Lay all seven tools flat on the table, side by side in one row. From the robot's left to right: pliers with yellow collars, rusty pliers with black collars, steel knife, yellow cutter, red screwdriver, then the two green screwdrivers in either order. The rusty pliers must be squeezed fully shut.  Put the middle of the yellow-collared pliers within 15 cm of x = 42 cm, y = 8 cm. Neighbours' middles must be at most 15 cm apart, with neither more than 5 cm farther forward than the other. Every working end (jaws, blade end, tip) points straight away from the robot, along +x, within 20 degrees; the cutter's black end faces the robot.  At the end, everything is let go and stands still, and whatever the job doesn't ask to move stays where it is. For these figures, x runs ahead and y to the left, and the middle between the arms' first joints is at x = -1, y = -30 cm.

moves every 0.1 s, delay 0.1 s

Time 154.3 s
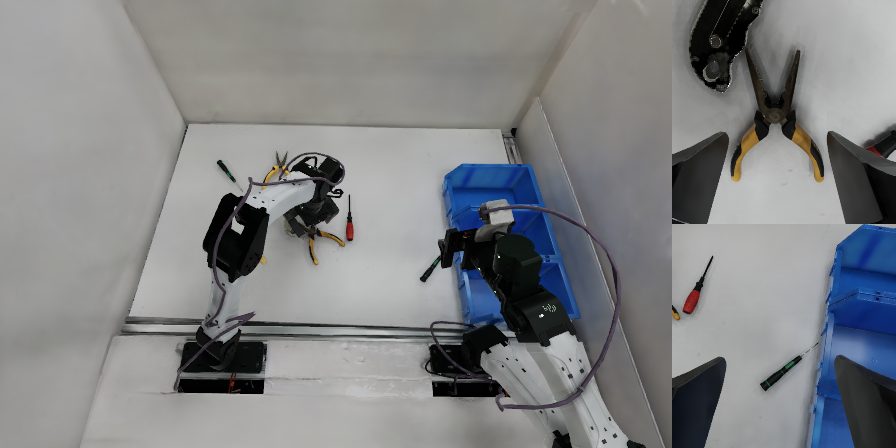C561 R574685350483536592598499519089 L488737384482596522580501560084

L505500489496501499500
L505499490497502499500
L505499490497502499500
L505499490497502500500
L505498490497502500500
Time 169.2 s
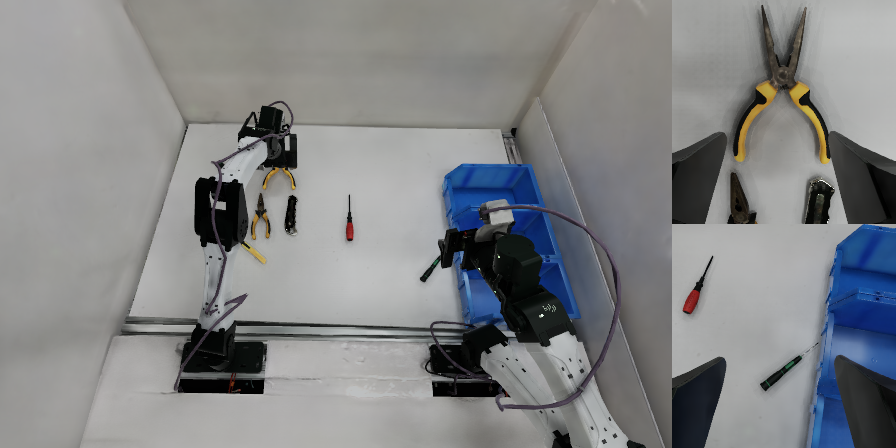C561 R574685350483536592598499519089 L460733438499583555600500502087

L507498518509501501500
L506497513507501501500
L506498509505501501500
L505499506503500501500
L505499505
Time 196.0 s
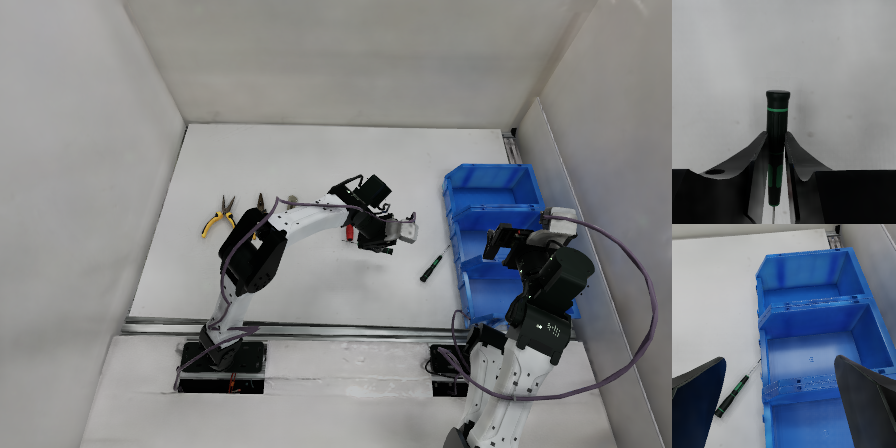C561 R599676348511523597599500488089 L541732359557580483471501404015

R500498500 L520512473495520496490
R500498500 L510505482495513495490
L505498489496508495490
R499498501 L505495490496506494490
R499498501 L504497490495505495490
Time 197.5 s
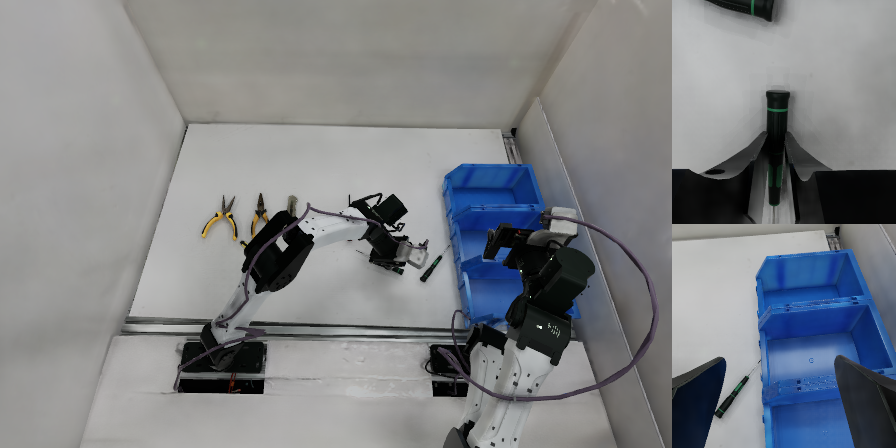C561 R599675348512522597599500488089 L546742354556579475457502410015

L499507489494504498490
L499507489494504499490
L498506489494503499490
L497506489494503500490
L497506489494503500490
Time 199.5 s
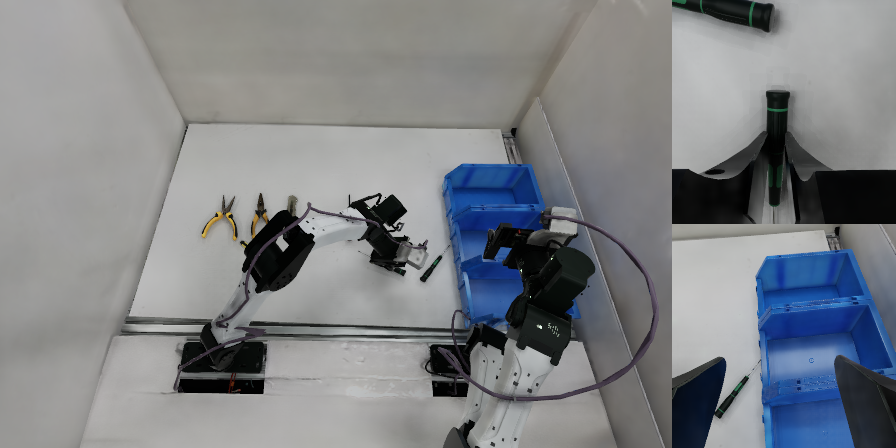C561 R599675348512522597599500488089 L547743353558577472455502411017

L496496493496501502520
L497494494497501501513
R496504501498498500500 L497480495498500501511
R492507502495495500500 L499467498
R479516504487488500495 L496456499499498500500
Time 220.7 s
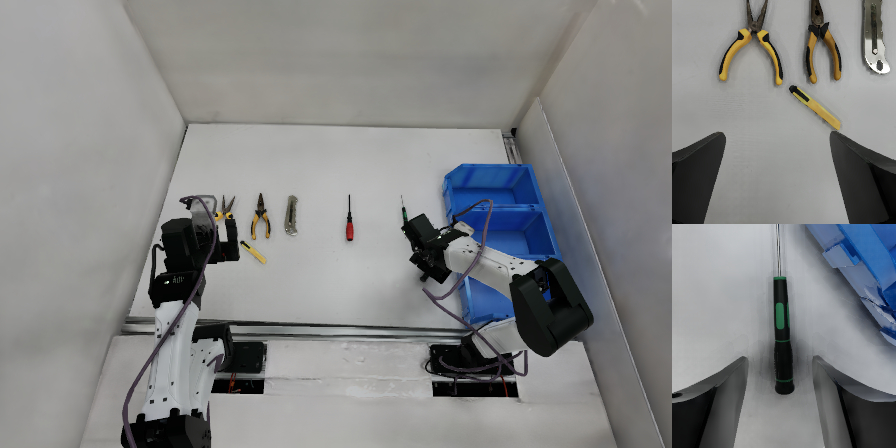C561 R572740354535585539574500433053 L432705358500556583600500500088

R502512500
R502513500
R502510501
R502508499
R502507497
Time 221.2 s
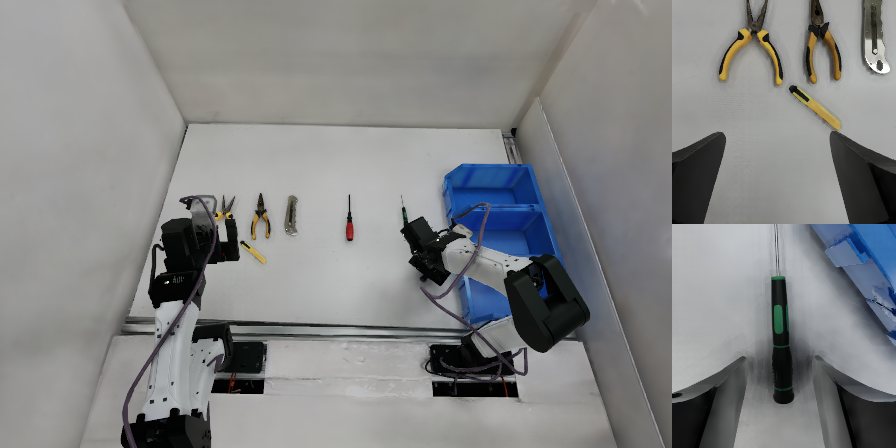C561 R572743354535585538574499433053 L432705358500556583600500500088

R503508494
R503508493
R500500500500500500500
hold
hold
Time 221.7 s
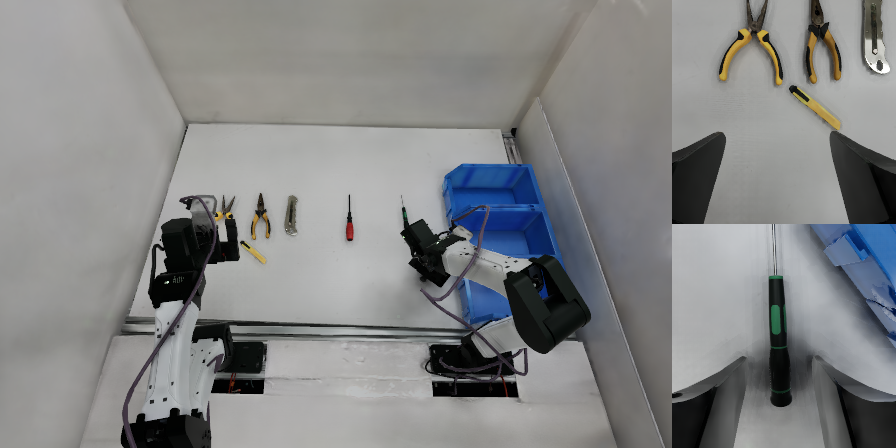C561 R572743353535585539575500433053 L432705358500556583600500500088

hold
R499500500499500500460
R499500500499500500460
R499500500500500500460
R499500500500500500484
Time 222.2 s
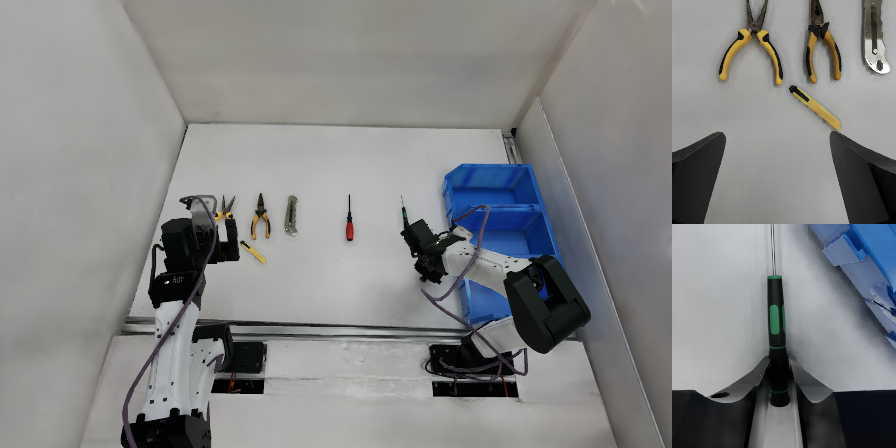C561 R572743353536585539575499433016 L432705358500556583600500500088

R499500500500500500485
R500500500500500500486
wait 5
R500484500
R500468501
R497457504500498500490
R492452509501497501490
R484460517500490501490
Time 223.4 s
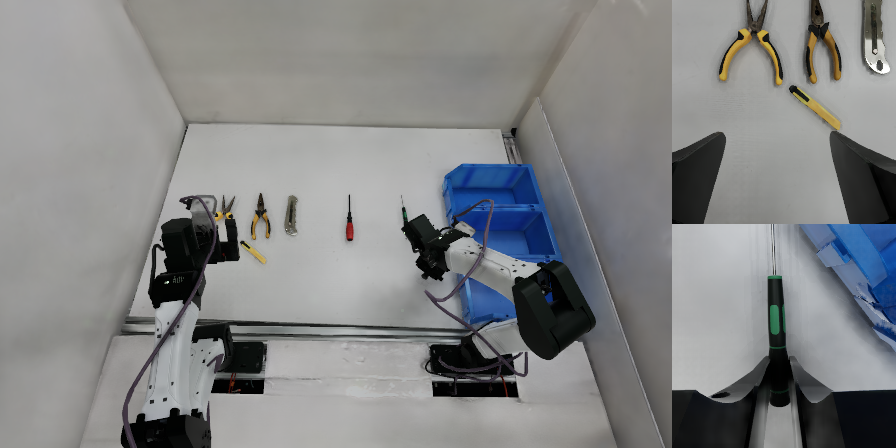C561 R571734355535585540574501433015 L432705358500556583600500500088

R477470522498484499490
R463480535497475498490
R451488546496468498490
R442498554497463499490
R438502559499461500490
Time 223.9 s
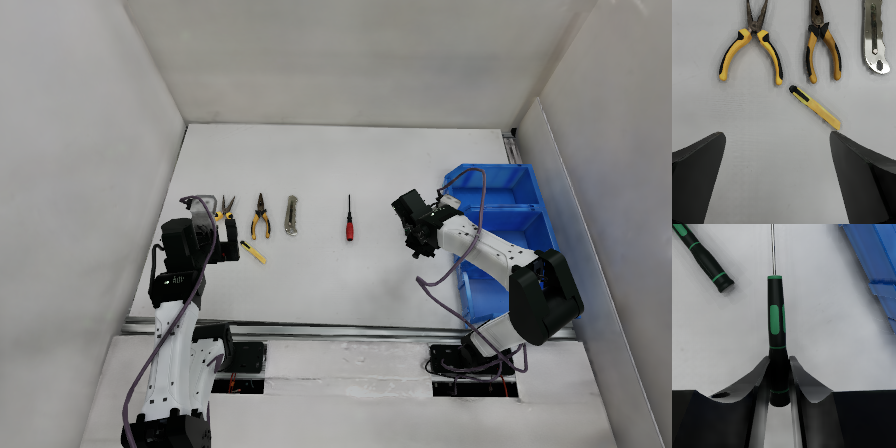C561 R560728368528585544587497452015 L432705358500556583600500500088

R438508559500461502490
R438511559501461503490
R447514549502467503490
R456516540503472503490
R469512527504480504490
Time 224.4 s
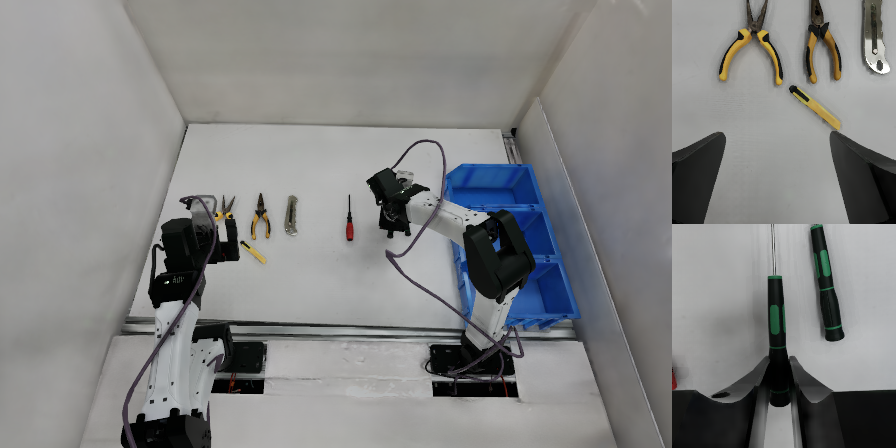C561 R544736386512587548599494487015 L432705358500556583600500500088

R476509519504486504490
R481503515505490505490
R484502512504493505490
R487504509503494504490
R489507506502495503490
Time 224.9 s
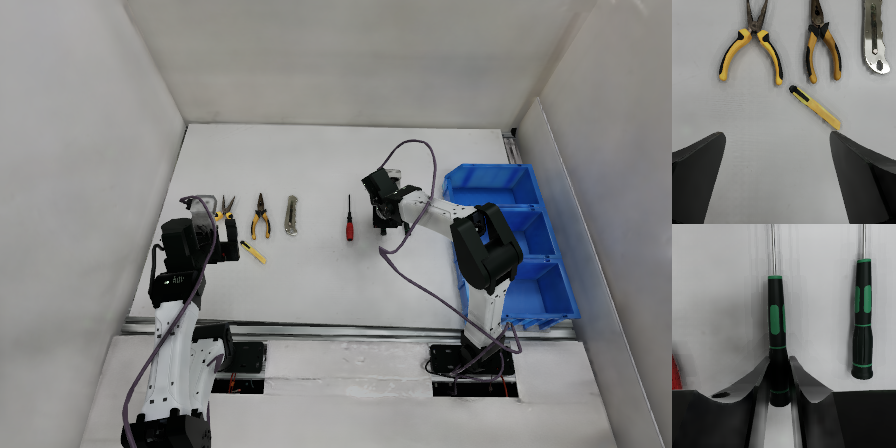C561 R540740390506586551600496495015 L432705358500556583600500500088

R490510504502495503490
R491511502501496503490
R492512501501496502490
R492511502501496502490
R492511502501496502490
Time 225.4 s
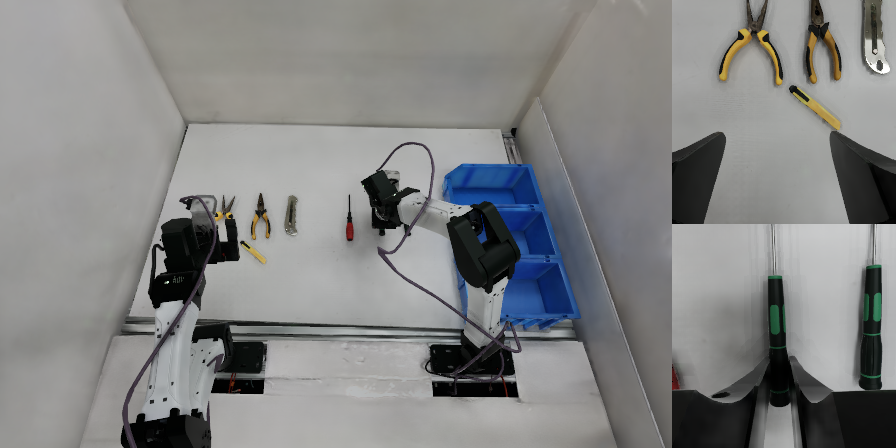C561 R540742390506586551600496495015 L432705358500556583600500500088

R492511501501496502490
R492509501501496502490
R493507500500496502490
R494507499500496502490
R494507499499496501490
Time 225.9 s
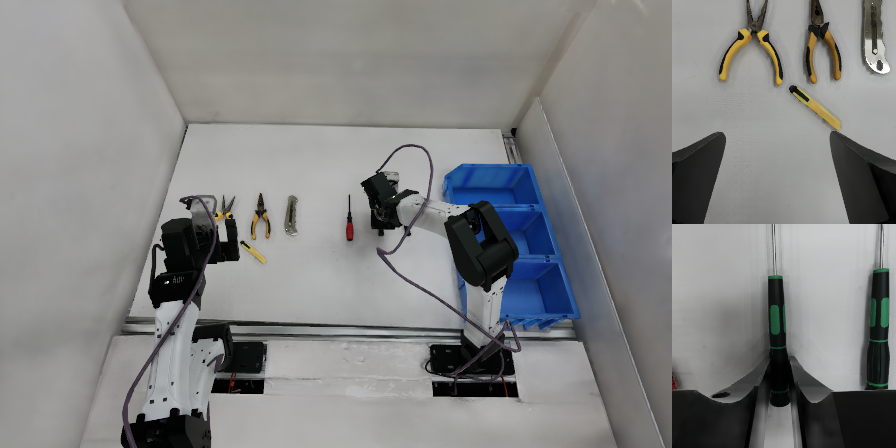C561 R540744391505585552600497495015 L432705358500556583600500500088

R494507499499496501490
R494507498499496501490
R494507498499496501490
R494507498499496501490
R494507498499496501490
R494507498499496501490
R495507498499496501490
R496507498499497501490
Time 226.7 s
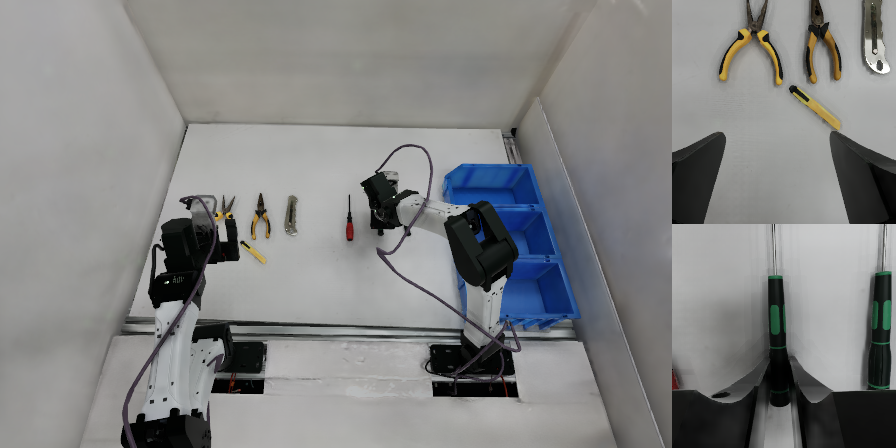C561 R539744392504585553600497497015 L432705358500556583600500500088

R497507497498497501490
R498507497
R498507497
R498507497
R499507496
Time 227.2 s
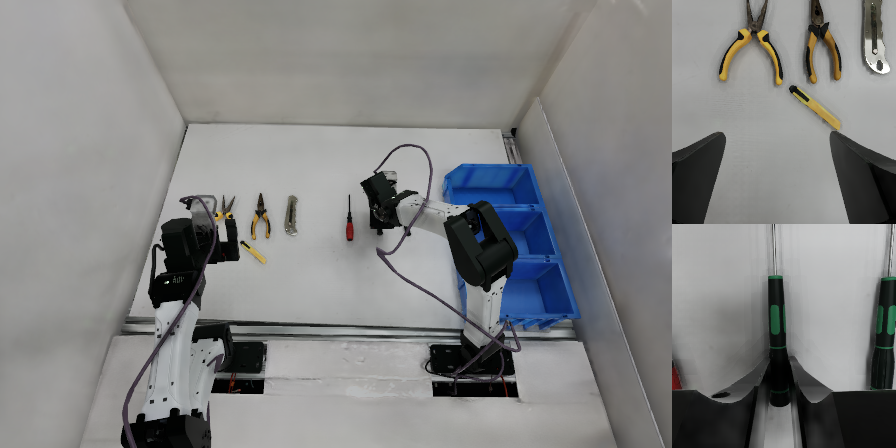C561 R538744392503584553600497498015 L432705358500556583600500500088

R499502496498500501505 L501501500499503500500
R499497496 L502502501497507500500
R499497496498500501514 L506505502494516500500
R499496496498500501508 L509507503491524501500
R499495496498500501521 L514512503487535502493
R499494497498500500513 L519516502485543503493
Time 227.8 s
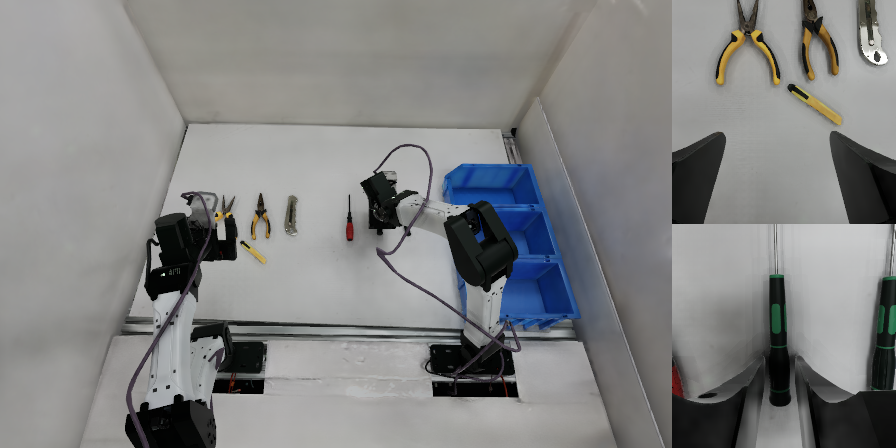C561 R538744392503585553600498499027 L432707360511562578599501485087

R500481497499500500510 L522517500484548504492
R499469497 L523519498485550505500
R500459495500499501500 L524521494486550507494
R500449496 L523520492488550508500
R502436489507495503509 L523522491488550509493
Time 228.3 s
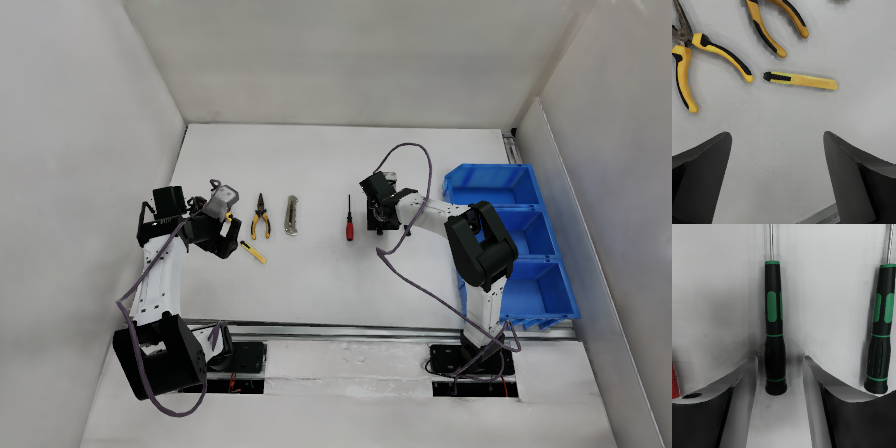C561 R539742389505587549600495500038 L436714364538579549578501437076

R504426483512492504509 L523523491488550510500
R509425469516487505517 L520525490489549511494
R515432455517484504511 L517525489489548513500
R518443449518483503518 L513525488491547515494
R516448452519482504511 L510525488492547517500
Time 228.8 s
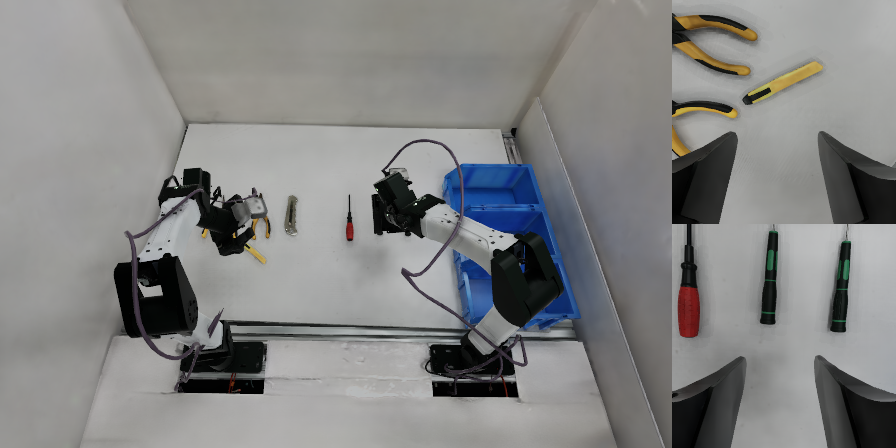C561 R544720375494579561599498513060 L443723366544589515529502404068

R514448454520481506519 L508524488494546518493
R515447455520481507512 L506523489495546518500
R513449458519482507516 L505522490497545518494
R512454459517483506509 L504520491498545519500
R510470468511487503509 L502518492499540517495
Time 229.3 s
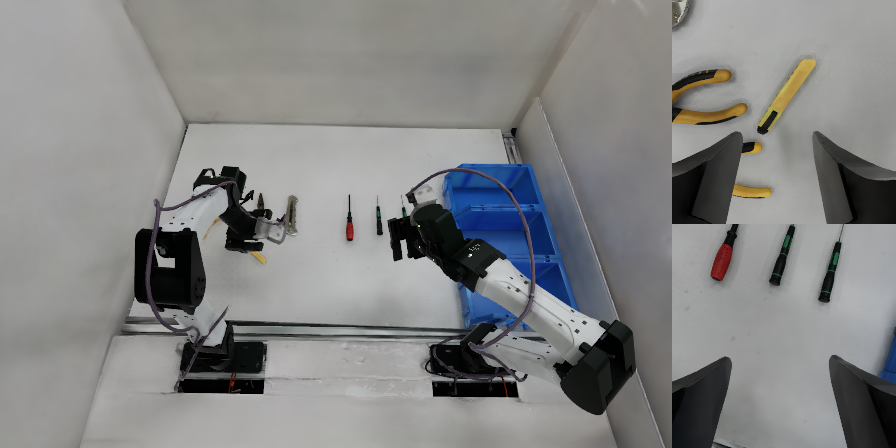C561 R549701357472559575594501534086 L448732368526597496473504404058

R508483475506490501500 L500518492500536515500
R505495486502494499500 L497517492499526511500
R502499492500496499500 L495518488497518508500
R501502495 L494517486495510505500
R501500497 L495516484494506504500
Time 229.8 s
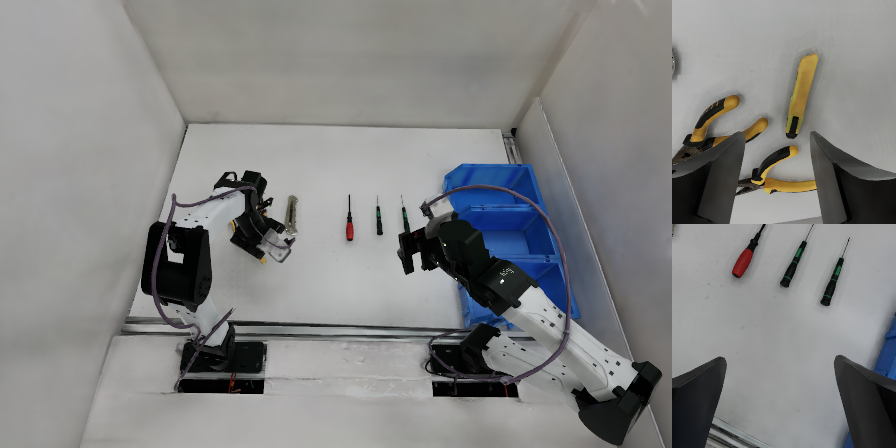C561 R551696351465555576591500541089 L449735370513599497444505417056

R501498498 L495513483493503503500
R500498498 L496511482492502502500
R501497499 L496510481492501502500
R501497499 L497510481492501502500
R501497499 L497509481492501502500
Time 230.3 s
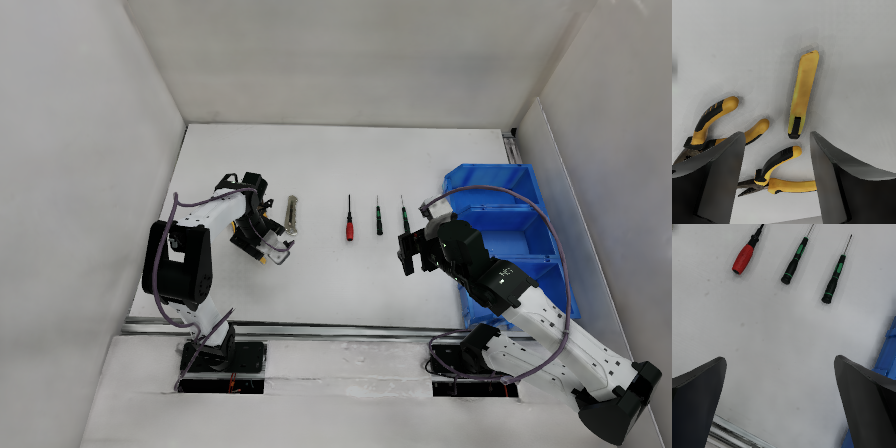C561 R551697350465555576591499542089 L449736371512599498442505418056

R501497499 L497509480492501502500
R501497499 L497509480492501502500
R501497499 L497509480492501501500
R501498499 L497509480492501501500
R500498500 L497510480491501501500
L497509480491501501500
L497509480491501501500
L498509480492501501500
L498509480492501501500
L498509480492501501500
L497509480492501501500
L497509480492501501500
L497507482492501501500
L498506484493501501500
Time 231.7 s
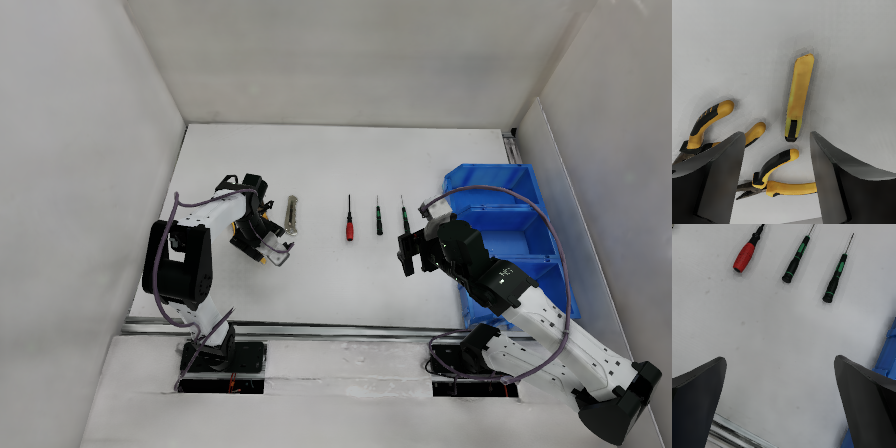C561 R551697350465556575590499543089 L448737370511599497442504419056

L498506484493501501500
L498506484493501501500
L498505484493500501500
L498506484493500501500
L498505485493500501500
L498505486494500501500
L498505486494500501500
L498504486494500501500
L498504487494500501500
L496506486494498501500
L495508485494495501500
L493510484495493501500
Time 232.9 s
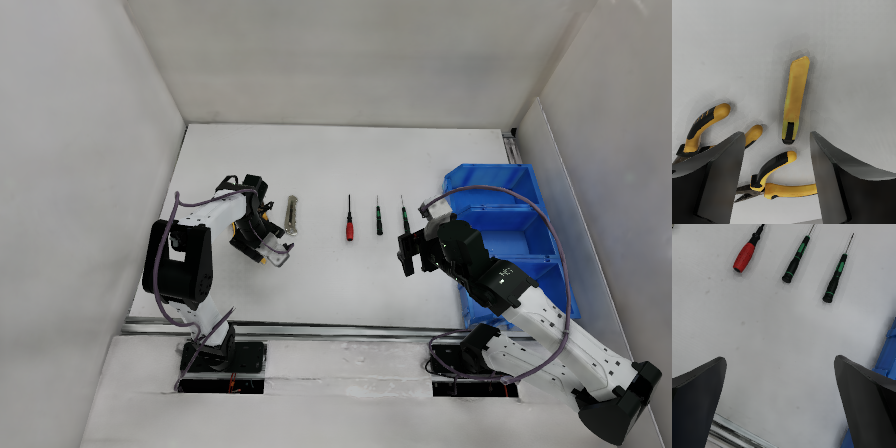C561 R551697350465556575590499543089 L448737369511599495442502419056

L494510485495492500500
L495510489496493500500
L496509493498494500500
L497511495498495500500
L497512494498496500500
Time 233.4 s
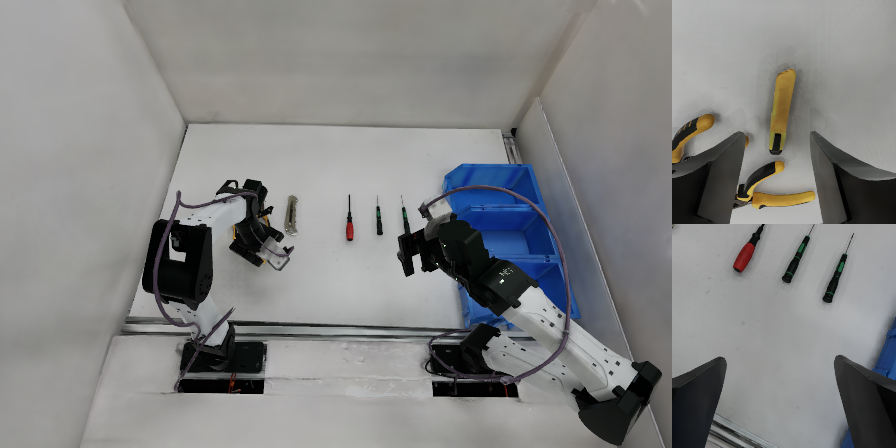C561 R551697350465556575590499543089 L447740366511599493445500417056

L497512495498497500500
L497513494498497500500
L497513495497497500500
L497512495497497500500
L497511493498497500500
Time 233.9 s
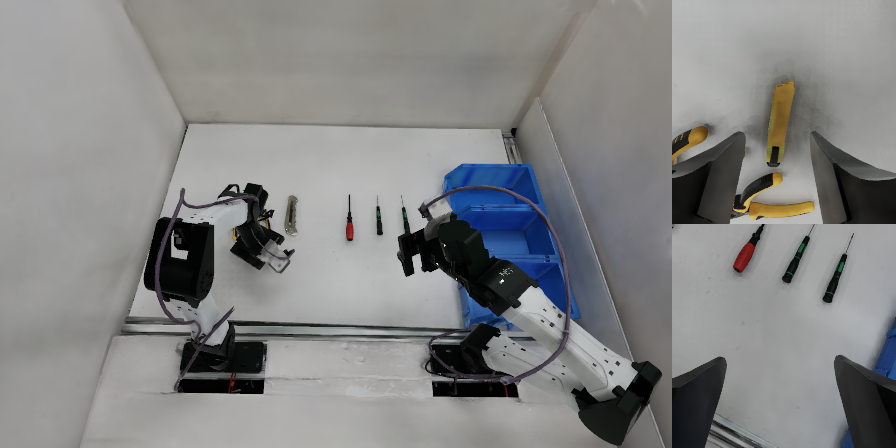C561 R551697350465556575590499543089 L448744366511599493445500416056

L496510490498497500500
L496510488498497500500
L500500500500500500500
L500500500
L500499500
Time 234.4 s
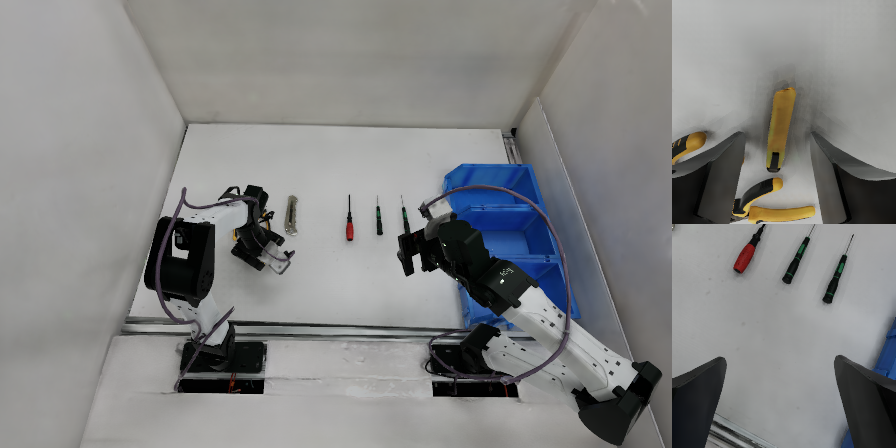C561 R551697350465555575590499543089 L447745366511599494445501416055

hold
L500499501500499500460
L500499501500499500460
L500499501500500500460
L500499500500500500483
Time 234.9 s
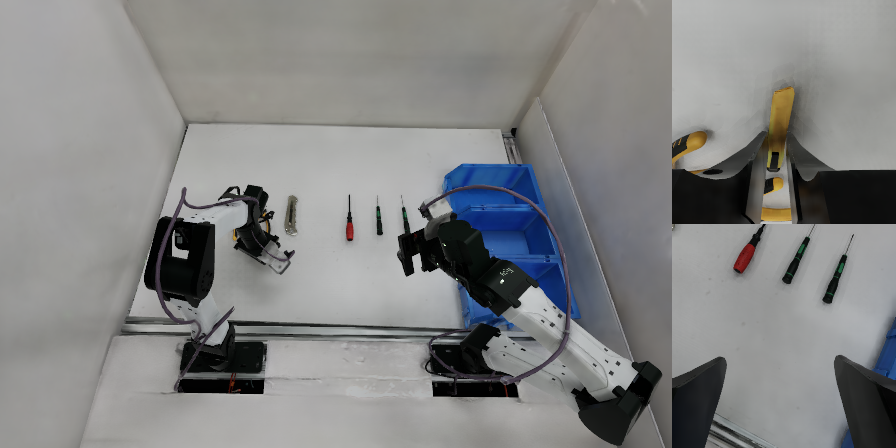C561 R551697350465555575590499543089 L447745366511599495445501416015

L500499500500500500486
L500499500500500500486
L500499499499500500486
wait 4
L500482499
L500465499
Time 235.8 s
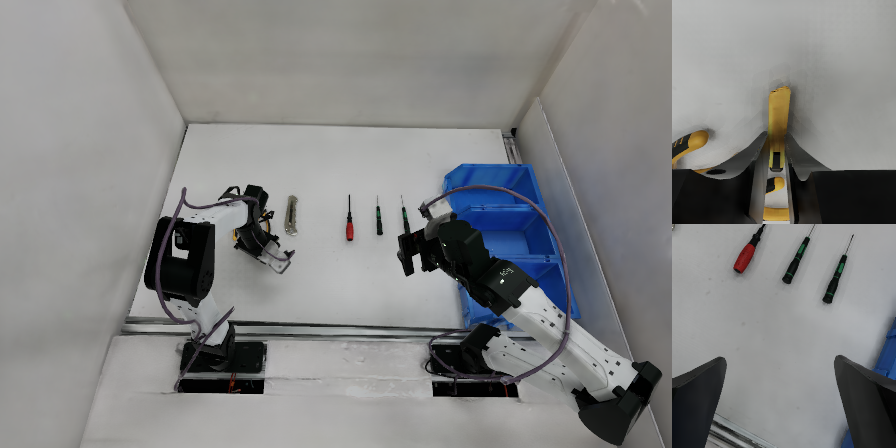C561 R551697350465555575590499543089 L448744367511599495445502416014

L501455500499498500490
L502452499500496500490
L508460499499487500490
L512469500498478500490
L520480506497466500490
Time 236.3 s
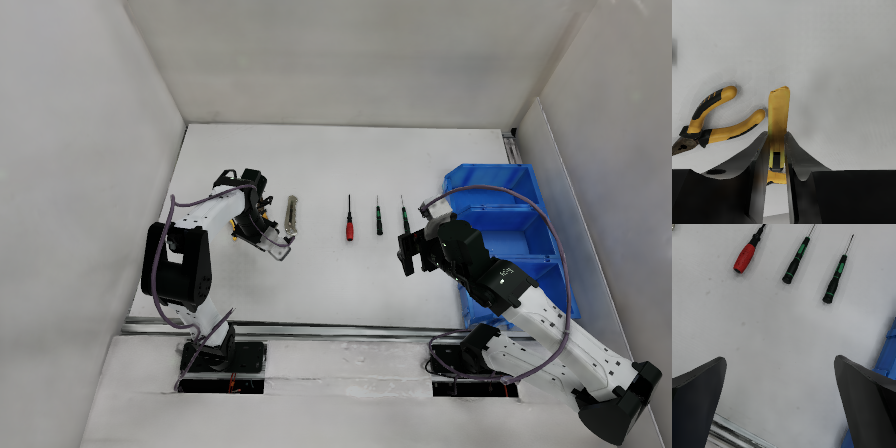C561 R551697350465555575590499543089 L450730371511599498451504413014

L525488511497458500490
L528497515496451500490
L528501516497447500490
L528500518498445500490
L528498521499443500490
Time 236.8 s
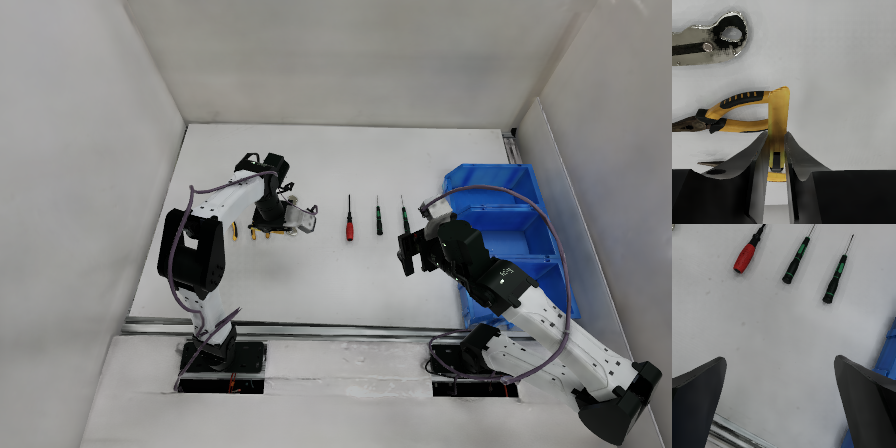C561 R551697350465555575590499543089 L461728377511599501498501400014

L529497523500443500490
L529497523500443500490
L529498520500443501490
L529498519499444501490
L529498519499444501490
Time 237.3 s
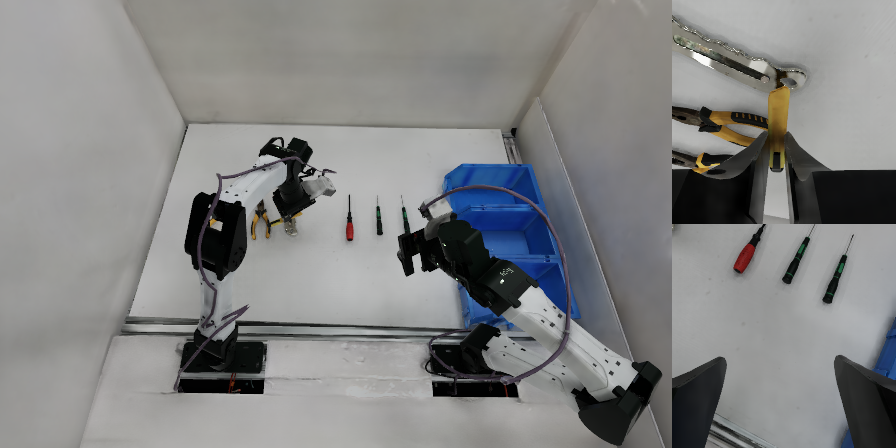C561 R551697350465555575590499543089 L474728387507599508556502417014

L529498519499444501490
L528501519499444501490
L528505518499444501490
L526513517499446502490
L524519515498448502490
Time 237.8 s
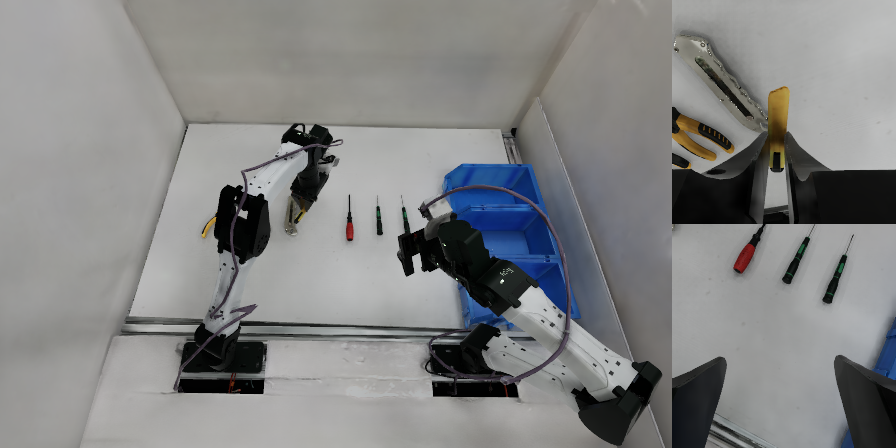C561 R551697350465555575590499543089 L486730397501599511594502465014

L518522511498456502490
L513523507499464502490
L506517503500476502490
L503511503501484502490
L502508503502491502490
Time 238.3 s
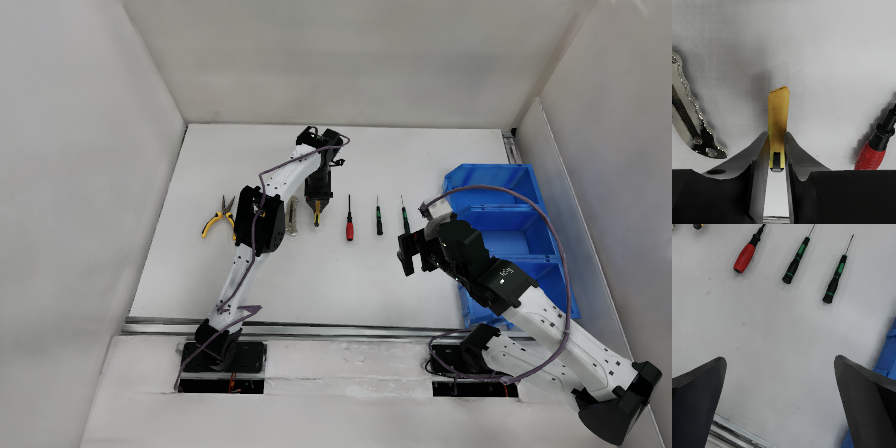C561 R551697350465555575590499543089 L492739400496600507600503502014

L500509503502494502490
L500512503502496502490
L500515502502497502490
L500515503502498502490
L500514504502498502490
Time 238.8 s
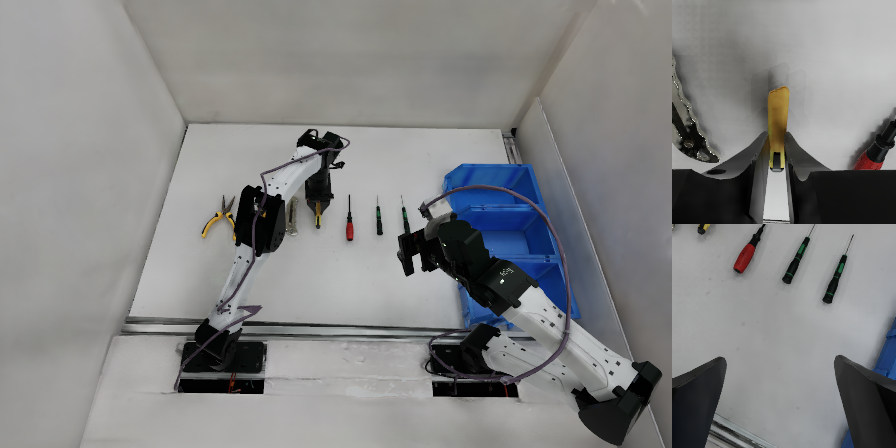C561 R551697350465555575590499543089 L492742399495600506600504505014

L500513505503498501490
L500515504503498501490
L499514503502498502490
L500507505503498501490
L500506505503498501490
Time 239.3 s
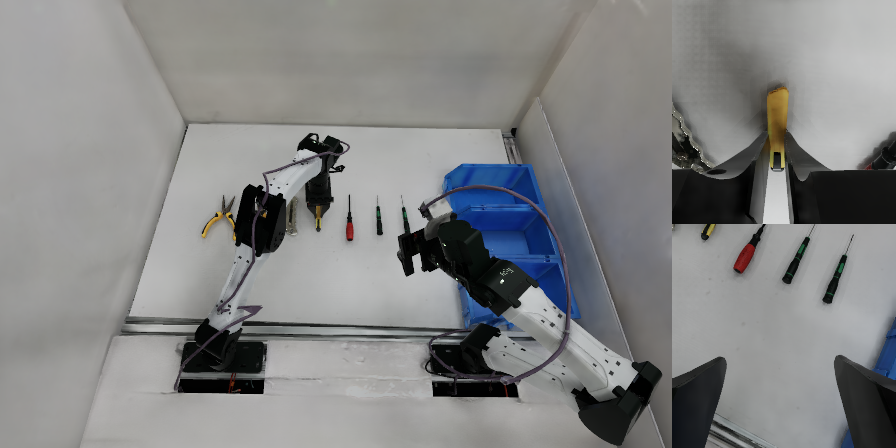C561 R551697350465555575590499543089 L492745399495600506600504505014

L500506505503498501490
L500506505503498501490
L500506505503498501490
L500506505503498501490
L500506505503498501490
L500501505503498501505
L500496505503498501500
L500496505503498501514
L500495505503498501508
L500494505503498501521
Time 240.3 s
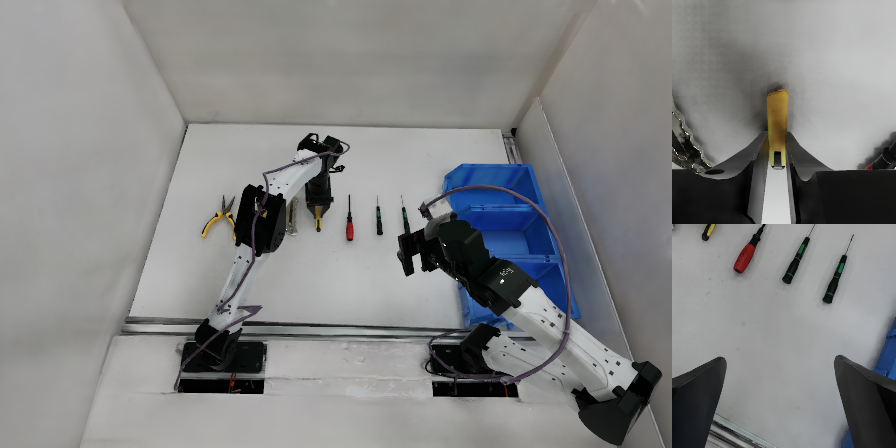C561 R551697350465555575590499543089 L491745399494600506600505506024

L502493505503498500513
L502479505503499500510
L503465504
L500456501504499500500
L496457493503499501500
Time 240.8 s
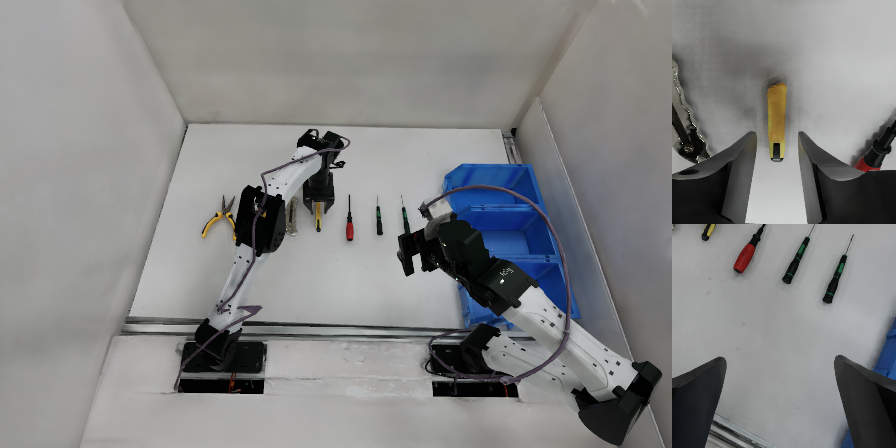C561 R551697350465555575590499543089 L493737403497599512600503506036

L486461473507500503509
L480453462514500503509
L473440450527501501517
L476429459541502497511
L476436463549502495519
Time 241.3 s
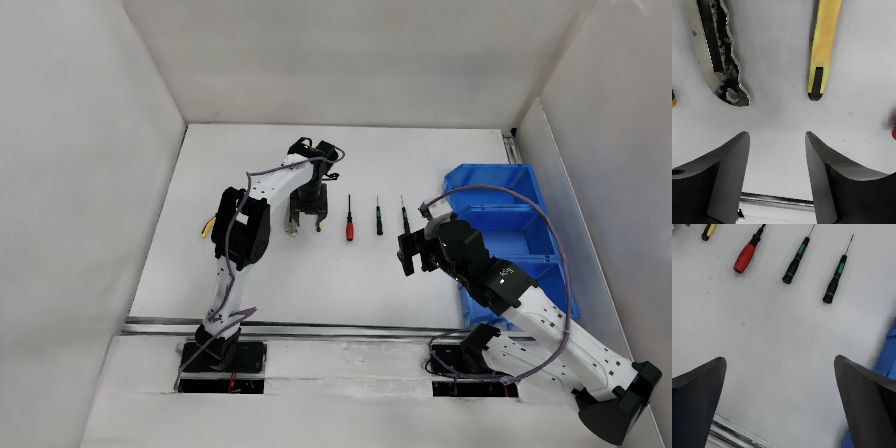C561 R551697350465555575590499543089 L482728380490598517600509503055

L475446464549501496512
L474459464548500497519
L472466462546499497512
L472468465543497497516
L473466468540496497509
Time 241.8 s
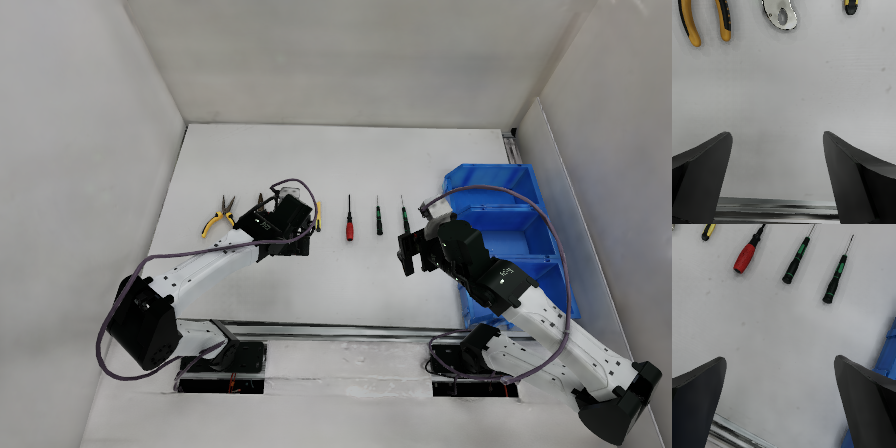C561 R551697350465555575590499543089 L470715355499578563600505496080

L479469481532494497509
L482476489523493498500
L486486500514492500500
L488493504508492501500
L491498504505494502500
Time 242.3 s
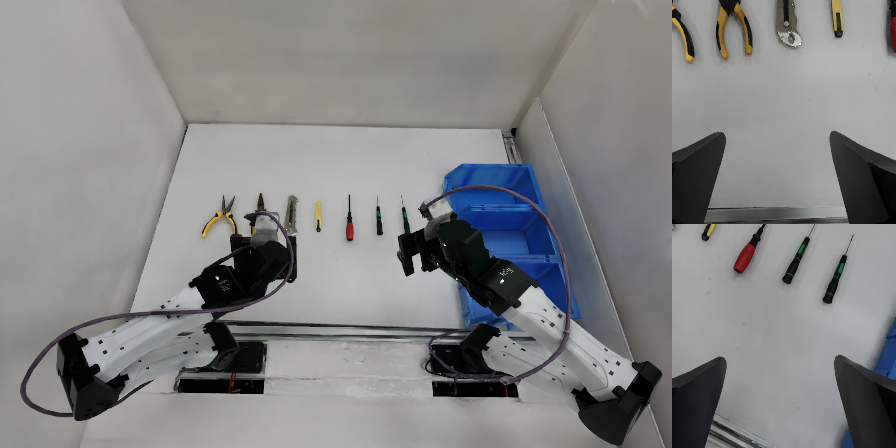C561 R551697350465555575590499543089 L465707348502557582600500498088

L493498503504495501500
L495499503503496501500
L496498503503496500500
L496498503503496500500
L496498503503497500500
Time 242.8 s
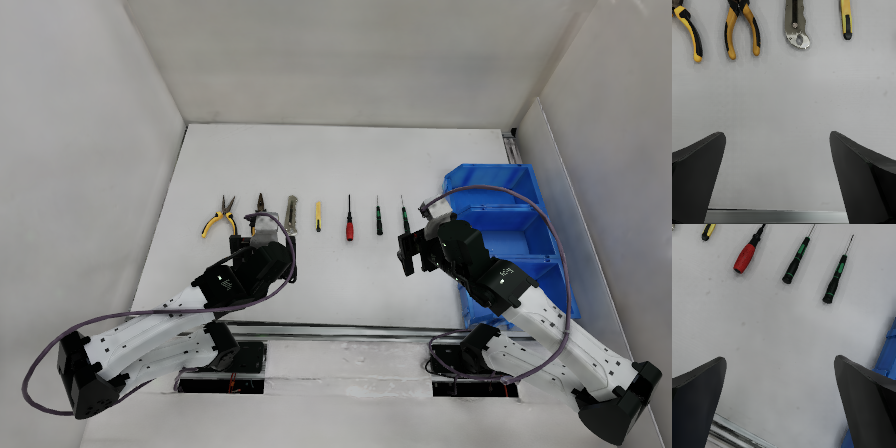C561 R551697350465555575590499543089 L465707349500557582600502499088

L496498503502497500500
L496498503502497500500
L497498503502497500500
L497498502502498500500
L497498502502498500500
L497498502503497500500
L497498502503498500500
L497498502503497500500
L496498503502497500500
L497497503503497500500
L497497503503497500500
L497497502503498500500
L497497503503497500500
L497497503503497500500
L497497503503497500500
L497497503503497500500
L497497503503497500500
L497498502502498500500
L498498502
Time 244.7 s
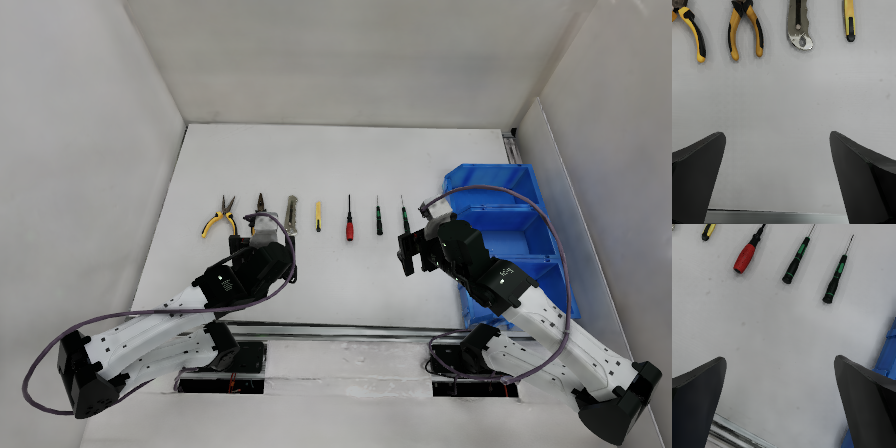C561 R551696350465555575590499543089 L464707349498556583600503501088

L499499501
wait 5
L500498501
L501498501
L501499501
hold
hold
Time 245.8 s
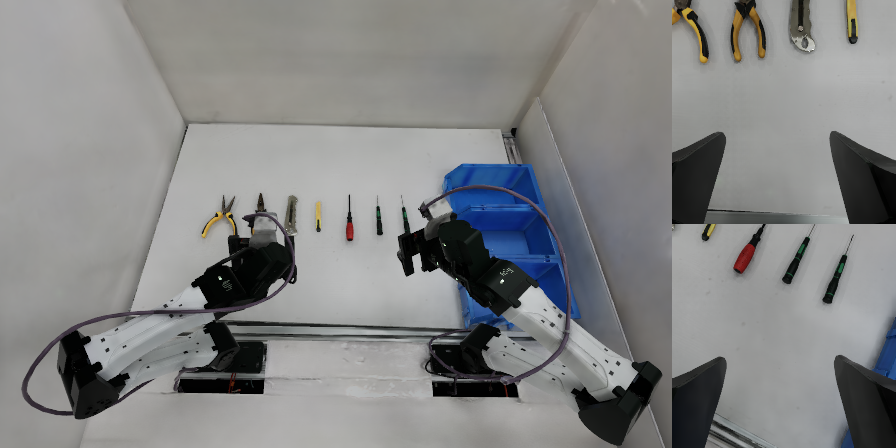C561 R551696350465555575590499543089 L464707349498556583600503501088

L501499501
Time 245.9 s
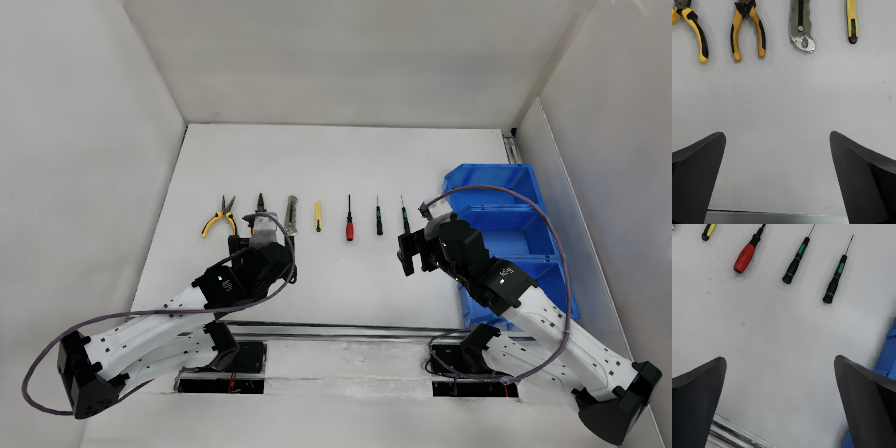C561 R551696350465555575590499543089 L464707349498556583600503501088

done
